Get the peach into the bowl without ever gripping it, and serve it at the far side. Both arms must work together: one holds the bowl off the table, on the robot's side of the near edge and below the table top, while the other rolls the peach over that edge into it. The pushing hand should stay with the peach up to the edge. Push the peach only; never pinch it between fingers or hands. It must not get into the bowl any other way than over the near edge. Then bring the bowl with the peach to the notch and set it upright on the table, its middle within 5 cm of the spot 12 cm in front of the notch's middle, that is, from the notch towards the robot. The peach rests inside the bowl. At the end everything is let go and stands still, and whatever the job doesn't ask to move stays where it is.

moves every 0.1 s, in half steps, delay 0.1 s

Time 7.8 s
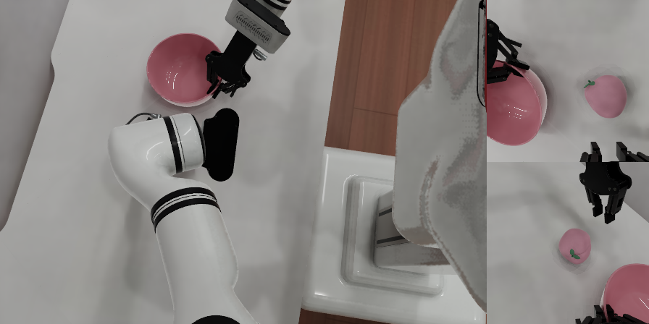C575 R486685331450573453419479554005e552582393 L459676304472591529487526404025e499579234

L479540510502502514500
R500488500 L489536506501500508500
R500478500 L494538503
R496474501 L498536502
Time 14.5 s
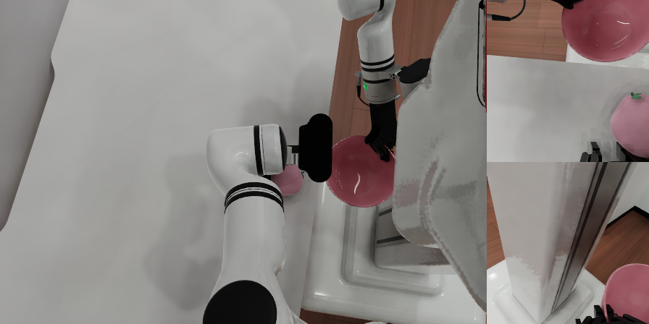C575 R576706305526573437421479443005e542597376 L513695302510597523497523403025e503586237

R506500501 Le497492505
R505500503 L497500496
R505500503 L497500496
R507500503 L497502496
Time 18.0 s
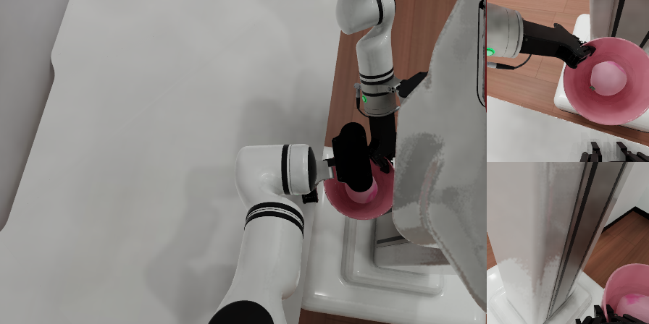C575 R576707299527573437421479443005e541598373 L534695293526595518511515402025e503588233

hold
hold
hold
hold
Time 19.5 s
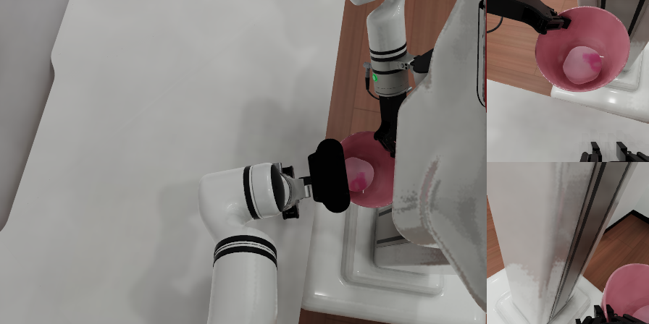C575 R576692303527573437421479443005e540587382 L524688284526595518511516402026e500582223

R491444506500504500496 L464480445498498500505
R476458504500508500496 L466482445500498500509
R462468500500512500496 L466482441500500500509
R457472499500514502496 L466482441498498500506
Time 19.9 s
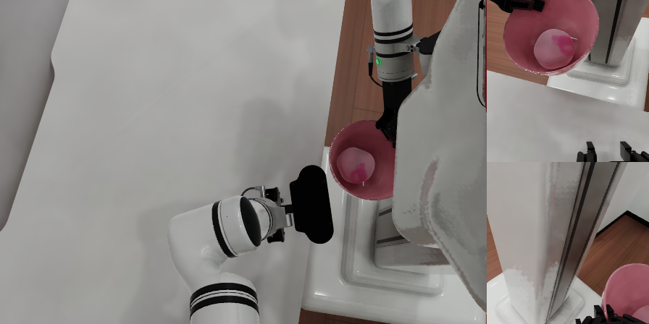C575 R573682304524572435418479446005e539578387 L517684274526595518511516402038e499577213

R447482497500518500496 L468482444498498500510
R434494495500522500496 L468482442500500500509
R428498494500522502496 L468482441500498500505
R430498493500522500496 L468484444498496500509
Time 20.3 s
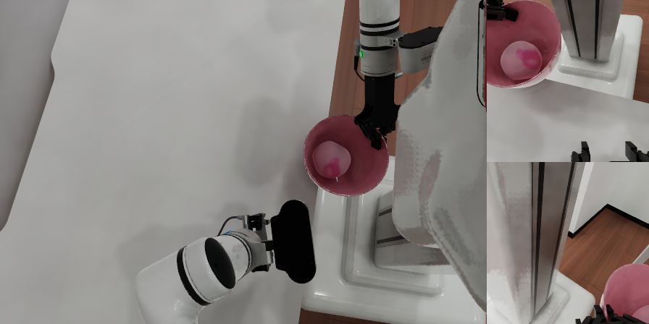C575 R561678303515572433412479458005e539574389 L510680262526595518511516402049e500573204

R428500494500522500496 L469484446498498500509
R426502494502522500496 L469482446498498500506
R455500497502514500496 L480490465
R455500497500512502496 L486492474500498498505
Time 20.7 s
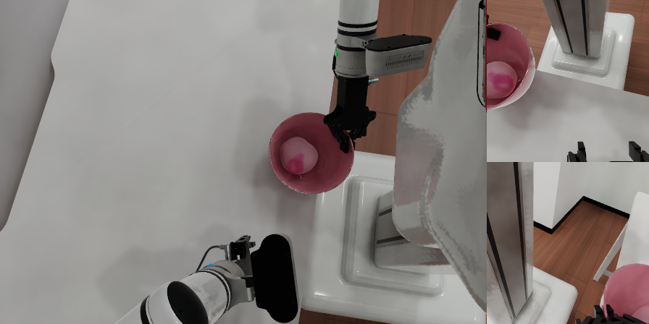C575 R547678301505573431406480471005e539574389 L504677252525595518512515402058e502569197

R440502496500518500496 L485490472500500498505
R426502492500524500496 L478490463
R456500493500514500496 L488494478
R457500495500512500496 L496498490
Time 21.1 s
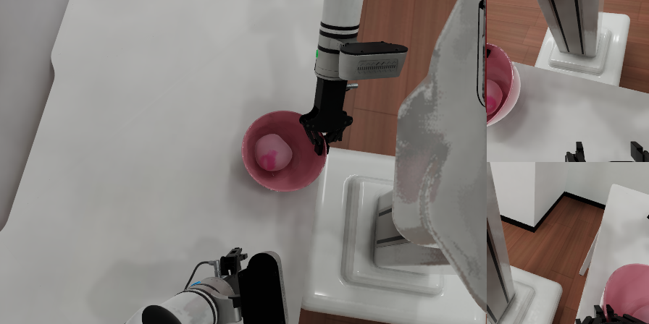C575 R535678300496573431404479483005e539574388 L501675247526595518512515402062e503568194

R440502496500518500496
R426500492500522502496
R459500495500514500496
R457500495500512500496
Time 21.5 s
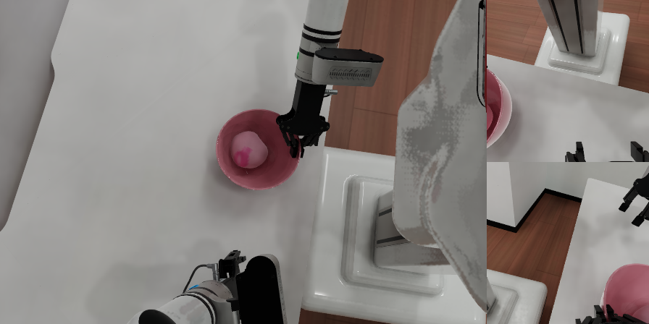C575 R524678299488573432402479495005e539575388 L501675246526595517512515402062e504568194

R440502496502518500496
R424500492500522500496
R457500495500512500496
R457502497500512500496
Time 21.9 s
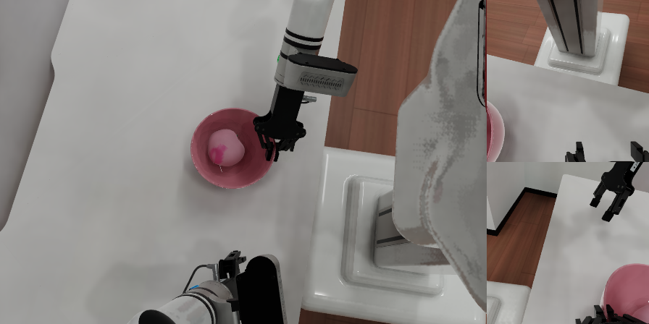C575 R513678298480573434402479506005e538577386 L501675246526595517512515402062e504568194

R440502494500518500496
R426500492500520500496
R459500497500512500496
R457500497500512502496
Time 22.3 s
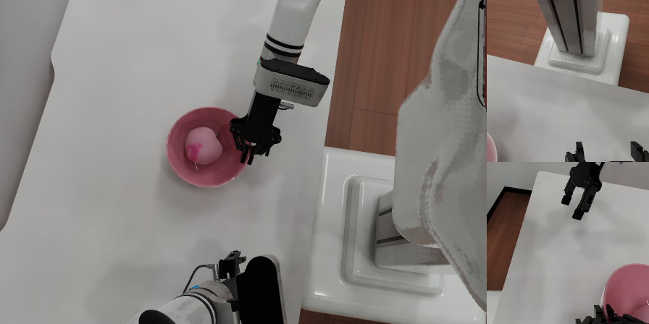C575 R501678296473572437404479517005e537580384 L501675246526595517512515402062e504568194

R440502496502518500496
R426500494500520500496
R457500497500512500496
R457502497500512500496
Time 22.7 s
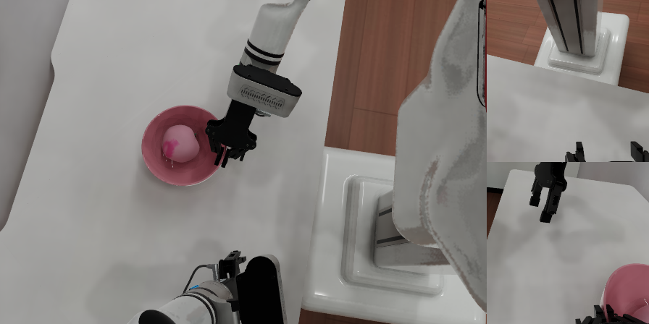C575 R490678295466573440406479528005e537583382 L501675246526595517512515402062e504568194

R440502494500518500496
R426500494500520500496
R457500497500512500496
R455500499502512500496
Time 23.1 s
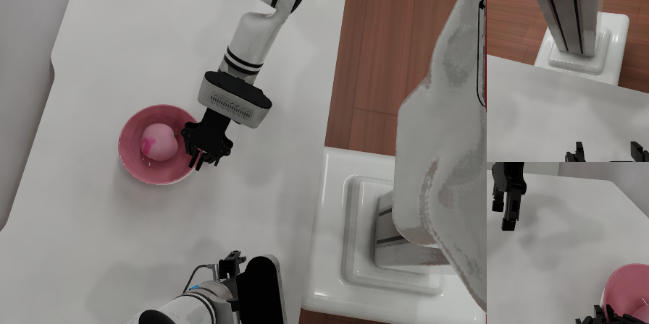C575 R478678294460572444410479538005e535587378 L501675246526595517512515402062e504568194

R441502498500518500496
R426498494500520500496
R457502497500510500496
R455500497500510500496
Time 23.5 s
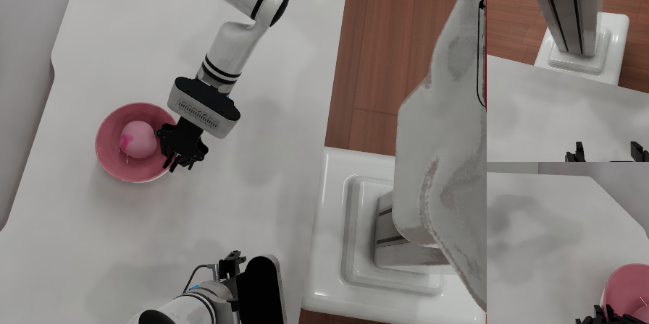C575 R467678293454573449415479548005e533590372 L501675246526595517512515402062e504568194

R441504500502516500496
R428498496500520500496
R457500497500512500496
R455504499500512500496
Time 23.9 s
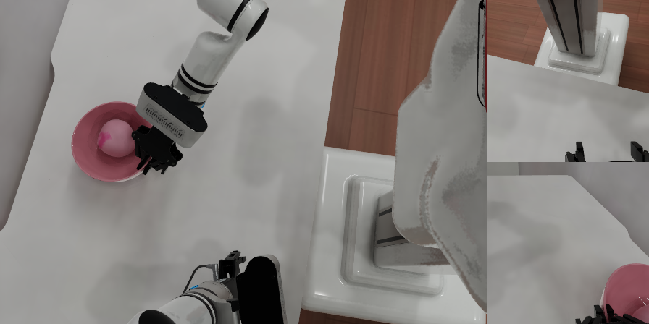C575 R456678293449573454420479557005e529590365 L501675246526595517512515402062e504568194

R445508499502514500496
R442502495500514500496
R465502498500510500496
R474510500502506500496
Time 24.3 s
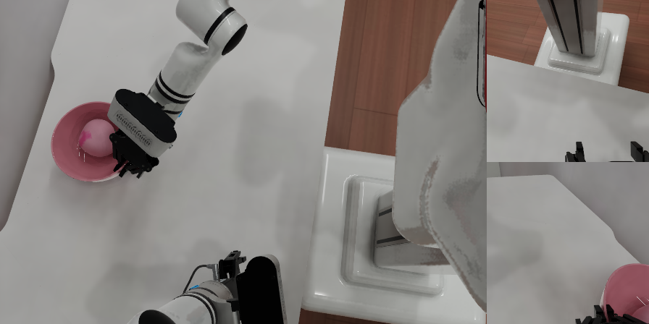C575 R446679292445573459426480564005e525590357 L501675246526595517512515402062e504568194

R476516500502506500496
R476512500500506500496e494506466
R482512501500504500496
R484508501498506500496
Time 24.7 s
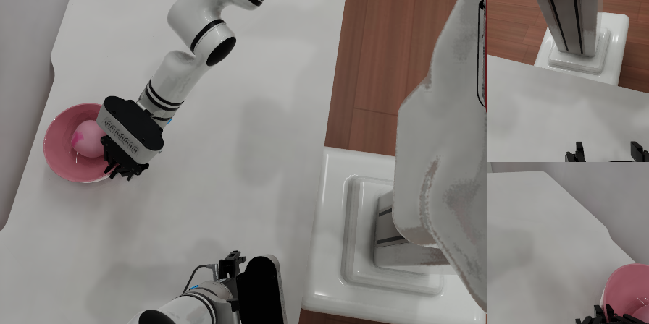C575 R441681292443573461428479566005e524590351 L501675246526595517512515402062e504568194

R490510500
R494512501
R494514501
R496516503
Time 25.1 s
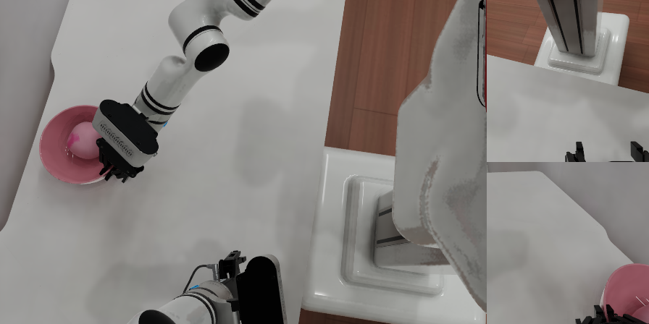C575 R439683291442572462428478566005e524593347 L501675246526595517512515402062e504568194

R498512500497506496496
R500506502
hold
R502504502
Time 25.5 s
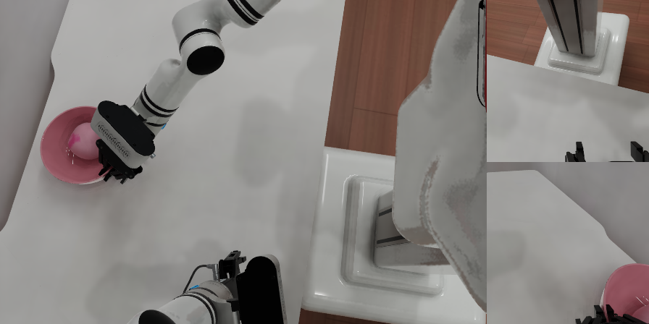C575 R438684291442572462430480569005e525594344 L501675246526595517512515402062e504568194

R502502502
hold
R502504502
hold
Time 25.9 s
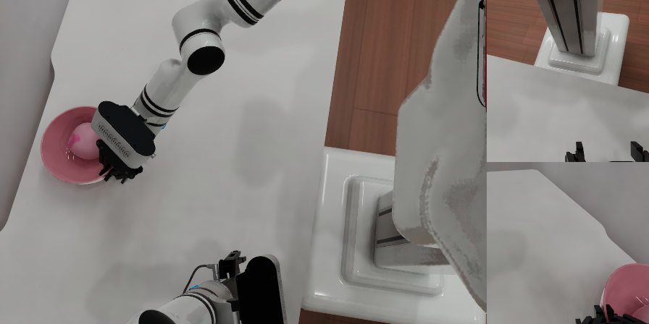C575 R438684291442573463430479568005e525594345 L501675246526595517512515402062e504568194

hold
hold
hold
R500500502500500500524
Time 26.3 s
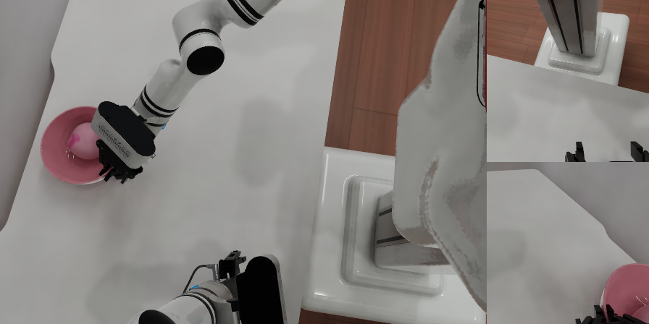C575 R438684291442573463430479568005e525594344 L501675246526595517512515402062e504568194

R500500502500500500524
R500500500500500500518
hold
hold
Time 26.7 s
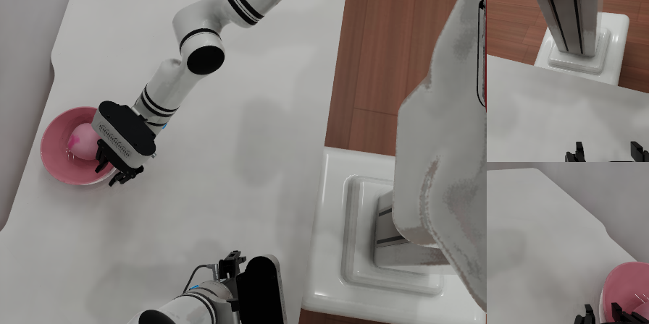C575 R438685292443573463430480568028e525594345 L501675246526595517512515402062e504568194

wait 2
R509484507500498502505
R521470515500498502505
R539452528507494503520
R552438532507494503518
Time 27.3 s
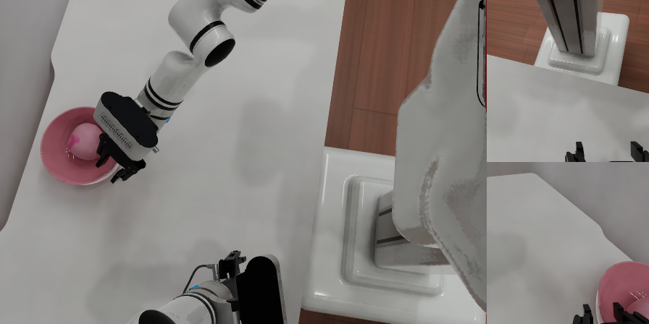C575 R442681294443573462431481570035e525591353 L501675246526595517512515402062e504568194

R544432531503496504524
R535442529500498502515
R521470515500500500508
R505490505
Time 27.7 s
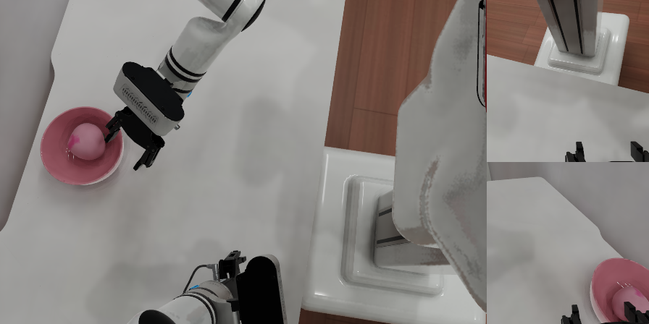C575 R450670299443573463429479568061e530589368 L501675246526595517512515402062e504568194

hold
hold
hold
hold
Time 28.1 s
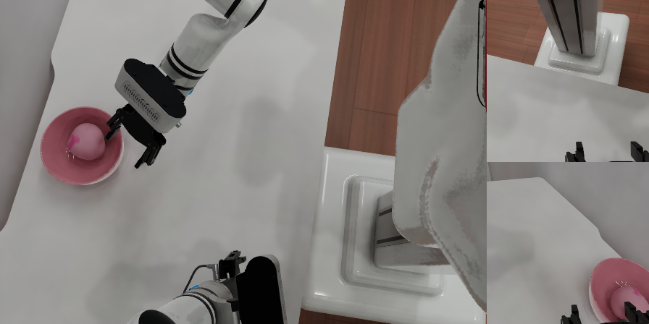C575 R451669299443573463429479568061e530589369 L501675246526595517512515402062e504568194

hold
hold
hold
hold
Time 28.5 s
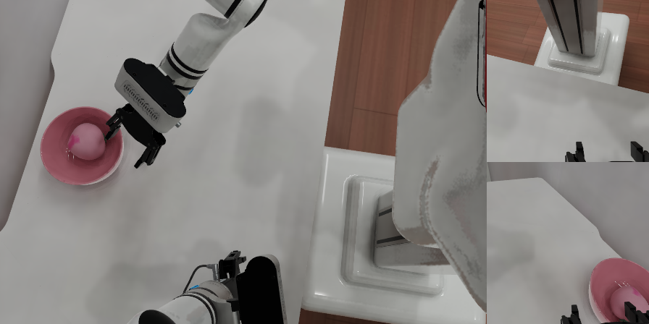C575 R451669299443573463429479568061e530589369 L501675246526595517512515402062e504568194

hold
hold
hold
hold
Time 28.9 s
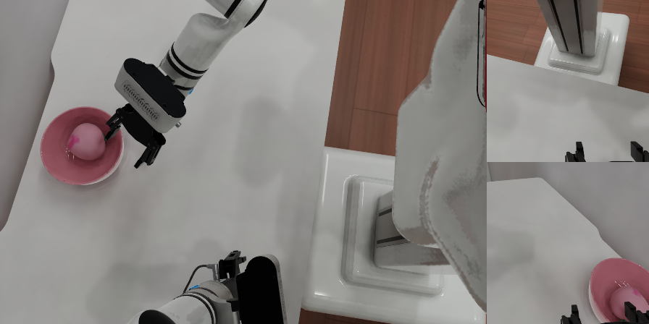C575 R451669299443573463429479568061e530589369 L501675246526595517512515402062e504568194

hold
hold
hold
hold
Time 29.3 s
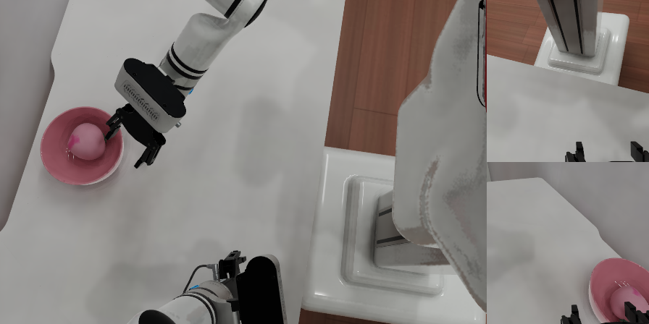C575 R451669299443573463429479568061e530589369 L501675246526595517512515402062e504568194

done
